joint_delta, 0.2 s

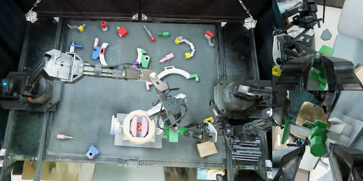R joints 75 19 66 77 -90 64, -175 -204 123, 2 100 0, 37 -1 -93, 45. L joints 0 37 -29 -64 59 83, -173 -153 215, -78 -44 -44, -49 87 0, 12. Camera -254 -10 1008, 27 1 -96, 4 -100 0

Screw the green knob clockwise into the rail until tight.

R502489497502503195501 L502504495503502497488
